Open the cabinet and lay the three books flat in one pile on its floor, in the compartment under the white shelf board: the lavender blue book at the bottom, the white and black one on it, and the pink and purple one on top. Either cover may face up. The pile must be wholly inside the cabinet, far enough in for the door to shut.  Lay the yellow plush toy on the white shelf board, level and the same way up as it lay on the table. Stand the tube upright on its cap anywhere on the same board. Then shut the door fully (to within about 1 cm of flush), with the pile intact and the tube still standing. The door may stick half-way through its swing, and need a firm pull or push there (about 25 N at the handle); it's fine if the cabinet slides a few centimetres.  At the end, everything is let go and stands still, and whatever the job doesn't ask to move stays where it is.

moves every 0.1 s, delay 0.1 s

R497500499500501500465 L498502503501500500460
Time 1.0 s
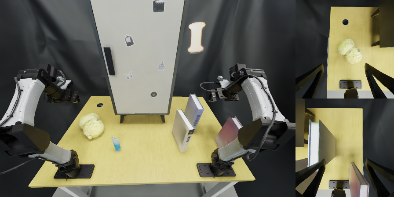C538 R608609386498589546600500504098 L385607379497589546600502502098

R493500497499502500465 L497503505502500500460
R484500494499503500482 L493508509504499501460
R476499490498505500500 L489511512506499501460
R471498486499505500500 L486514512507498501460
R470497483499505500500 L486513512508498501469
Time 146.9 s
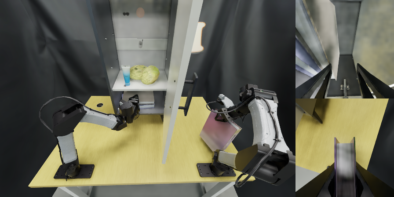C538 R601621360480589541594506533032 L482623406517499598500400499060

R472477503508488499490 L484508459499497503500
R472477501509488500490 L489499455501500502500
R481479502508492500490 L491498469
R481479501508492500490 L495500471502502507500
R478479499509490500490 L500503470503505511500
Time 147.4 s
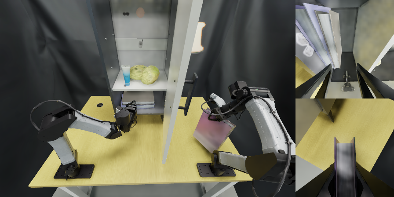C538 R590619359472589536586506550032 L479623391518500598503400499060

R472478497509487501490 L505502464505509515500
R471478496509487502490 L508499463506511516500
R472476494509487502490 L508498466507510517500
R473476493509487503490 L508499467508510517500
R474476491509487503490 L509501466508511518500
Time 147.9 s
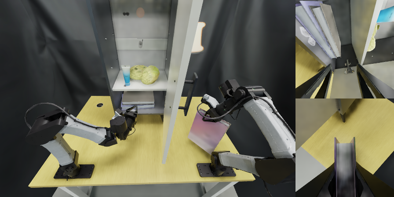C538 R579617356465589530574506567032 L483622376530497595517402492060

R474478490509487503490 L508503466508512518500
R474478488509486504490 L508503466509512518500
R475477487509486504490 L508503466509513517500
R476476486509486505490 L508505465509513517500
R476476485509486505490 L508506465510513517500
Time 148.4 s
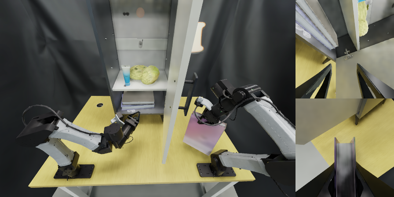C538 R568615349459588522557506582032 L486620362545495589533408478060

R477477484508486506490 L507507465510513517500
R478477483508486506490 L506509465510513518500
R480477482508486506490 L505510465511513517500
R480477481508486507490 L505511465511513518500
R481477481507486507490 L504514466512513518500
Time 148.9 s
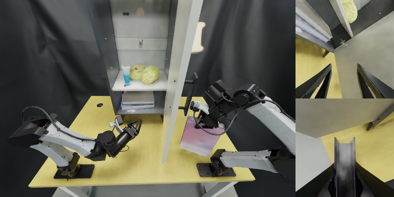C538 R560612340454588513535505593032 L489619348560494580542417462060

R482477480507486508490 L503515466512514518500
R483477479507486508490 L502516466512514518500
R483477479506486509490 L502517465512514518500
R484477478506486509490 L502518465513514518500
R485476478505486509490 L501521465513514518500
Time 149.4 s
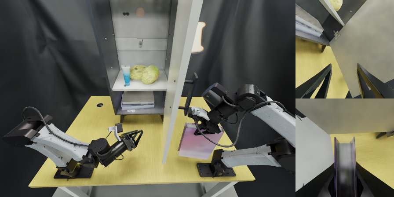C538 R554611329452588502512504599032 L490620334573494568546431445060

R486477477505486509490 L500523466513514518500
R486477478504487510490 L499523466514514517500
R487478477504488510490 L498523466514514517500
R487478477503488510490 L497523467514514516500
R485477477503489510490 L496523467514514516500
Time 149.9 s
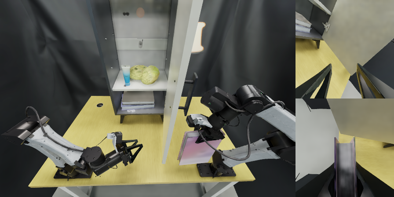C538 R551609317453588492489503599032 L490624320585498553544447428060

R483477478502490511490 L495524468514514516500
R480477478501492511490 L495526468515514516500
R476476478500494512490 L495527468515514515500
R468475477499498513490 L495528469516514515500
R461475475498500514490 L495527469515515515500
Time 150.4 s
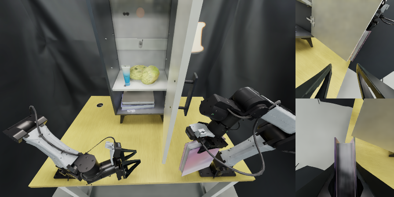C538 R548609306458590484471504596032 L489628306593503538536465414060

R455477475498504514490 L495525471515514514500
R451478475497507514490 L495524473514514513500
R456477480497509515490 L496522478512511511500
R455479481497511515490 L497521480511511510500
R454480481497512515490 L498519480511511510500
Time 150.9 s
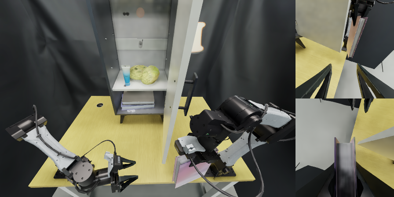C538 R536611295461591484470504595032 L487633296597511523525482405060

R453482480497513514490 L499518480510511509500
R449485480497515515490 L500516479510511509500
R450486483497516515490 L502513479510510508500
R453484486497515516490 L503511480509510507500
R460479491497513516490 L503511485507508506500
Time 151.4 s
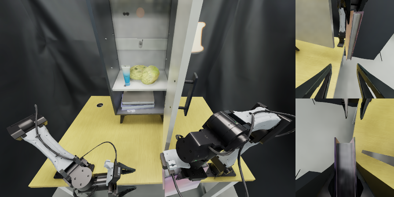C538 R524617287461592491482502598032 L487636288598517513514494401060

R466478493498510515490 L503511488506506505500
R471478494498508514490 L503509489504505504500
R474479494498506513490 L504507489504504504500
R476480494498505513490 L504506491503503503500
R478479495499505513490 L503506493502503503500
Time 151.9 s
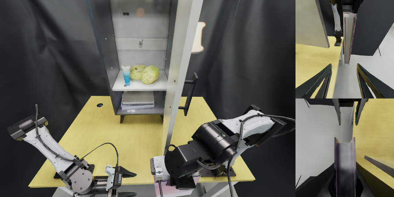C538 R517622285461592496490500599032 L488637285598519508508500400060

R479477495499504513490 L502507494502503503500
R480476496498504513490 L502507495502502503500
R480477496498503513490 L503505495502502502500
R481478496498503512490 L503505494
R482477496499502512490 L503506495
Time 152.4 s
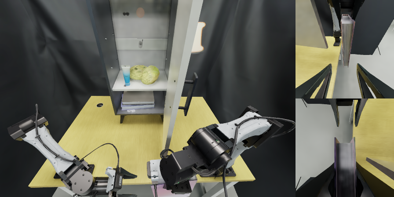C538 R514624284462592498492499600032 L488637283598520506506501400060

R484476496499502512490 L502505496
R485473497498502513490 L502505497
R486471498498502514490 L502505498
R486471499498502514490 L502505498
R486471499498502513490 L502505498
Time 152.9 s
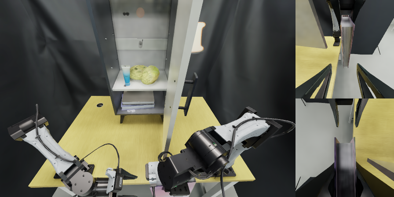C538 R513625283462593499492498600032 L489637283598521506506502400060

R488473499498502512490 L501504498
R491479499498501510490 L501502499
R496488500499501506490
R501493501499500503490
R502496501
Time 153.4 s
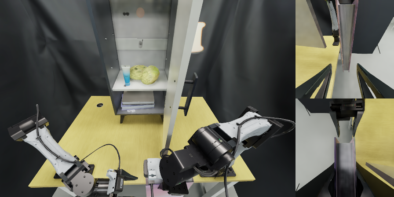C538 R510619282453588498494499600032 L489638282597522505505502400060

R502498501
hold
R500502500
R500503500
R500503500
R500503500
R500503500
R500503500
R500503500
R500502500
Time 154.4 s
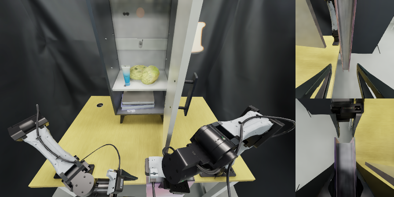C538 R510618283452587498494499600032 L489638282597522505505502400060

hold
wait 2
L504499499499501499500
L508498498
L518497496499502499500
L525494497498502498500
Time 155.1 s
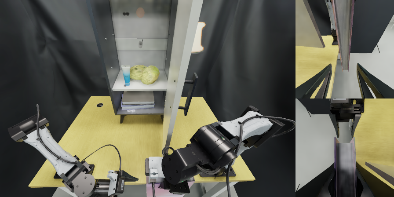C538 R510618283452588498494499600032 L490639281597523504503503400060

L521493499498501497500
L518494500498501497500
L516494501
L517495502
L515495502499500498500
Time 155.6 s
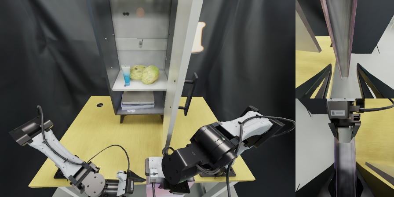C538 R510618282452588497494499600032 L498639281597523503503502400060

L511496502
L510496503499499498500
L510496504
L510497504499498499500
L510497504
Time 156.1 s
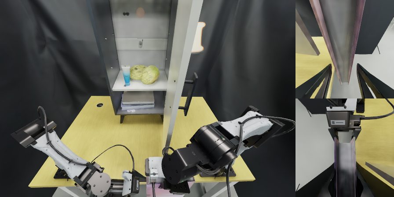C538 R510618282452588497494499600032 L502639281597523504503502400060

L507497504
L504499504
L502500503
L501499503
L501499503
L501499502
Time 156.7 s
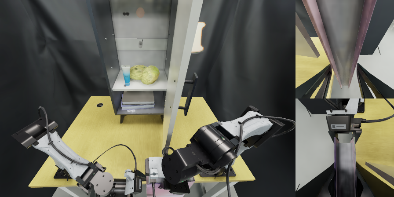C538 R510618282452588497494499600032 L504638281597522504504502400060

hold
hold
hold
L500499500500499499460
L500499500500499499460
L500500500500500500460
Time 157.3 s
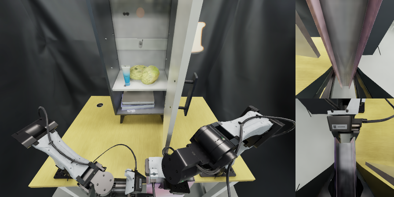C538 R510618283452588498494499600032 L504638281597522504504501400036

L500500502500499500470
L500500501500499500470
L500500501500499500470
R500501499500500500531
R500500499500500500531
R500501499500500500527
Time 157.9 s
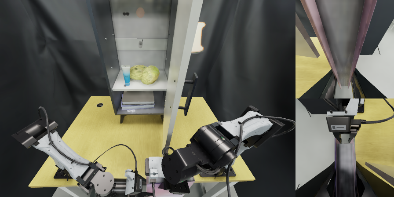C538 R510618282451587497494500600048 L504640281597525504504503400031

R504504502501500497500 L501484501498499494490
R506506503501500496500 L505467499495499488490
R506506503502500496500 L507460498493499485490
R512503504502501494500 L507461498493499485490
R517499505503501493500 L507462498494499486490
